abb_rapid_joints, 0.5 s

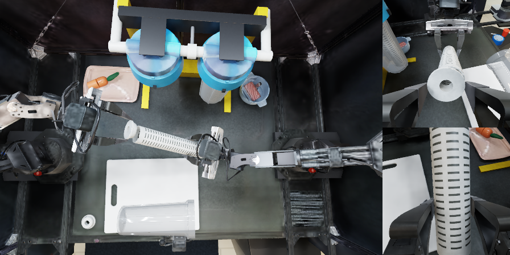R joints 3 -9 41 -85 13 93, 24 -21 189, 18 82 -54, 98 -21 0, 48. L joints 33 -35 36 -47 52 63, 66 142 314, -16 -81 -56, -98 21 -3, 50. Camera -7 0 856, 14 -5 -99, -1 -100 5
T_ROB_R: MoveAbsJ [3.1,-9.1,41.0,-85.1,13.0,93.4], vmax, fine, tool0;
T_ROB_R: g_MoveTo 47.6;
T_ROB_L: MoveAbsJ [33.3,-34.9,36.1,-47.1,52.0,63.3], vmax, fine, tool0;
T_ROB_L: g_MoveTo 50.3;

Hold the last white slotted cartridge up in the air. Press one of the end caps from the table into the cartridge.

T_ROB_R: g_MoveTo 29.6;
T_ROB_L: MoveAbsJ [32.0,-34.7,36.9,-46.6,51.5,62.3], vmax, fine, tool0;
T_ROB_L: g_MoveTo 34.8;
